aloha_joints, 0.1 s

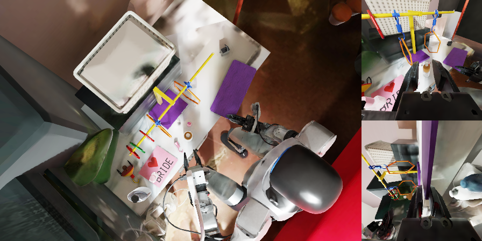R joints 15 -3 5 30 82 11 47, 203 -118 9, 96 27 -12, -12 -2 -99, 10. L joints 21 63 -15 -39 -40 0 0, 234 101 168, 77 -59 -25, -60 -80 1, 24. Camera 246 141 1170, 8 -11 -99, -78 -63 0
[0.359, 1.092, -0.265, -0.673, -0.700, -0.007, -0.007, 0.29, 0.258, -0.051, 0.096, 0.517, 1.430, 0.193, 0.823, 0.12]

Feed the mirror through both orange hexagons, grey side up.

[0.359, 1.092, -0.265, -0.673, -0.700, -0.007, -0.007, 0.29, 0.248, -0.052, 0.094, 0.521, 1.430, 0.191, 0.829, 0.00]
